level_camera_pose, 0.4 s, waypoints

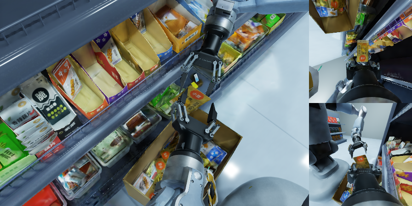R 101 551 369, -36 46 -81, -92 -4 39, 64. L 112 513 337, 27 17 95, -87 -39 31, 75. Camera 1179, 0 85 53, 100 0 0
R525638342464546419408496539064 L528628334527517595413461531075

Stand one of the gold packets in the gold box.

R525638342464547419408496539058 L528629337527516595413461531076
